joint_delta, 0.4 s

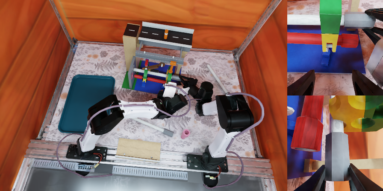R joints 10 107 34 62 -28 -85, 433 -161 105, 78 60 -18, 26 -4 97, 28. L joints -64 117 80 -12 -48 -39, 335 -86 111, 85 -8 -52, -10 -99 -2, 49. Camera -135 19 940, 47 2 -88, 8 -100 2

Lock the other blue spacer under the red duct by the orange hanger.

R503508509491501503472 L500500500500500500501
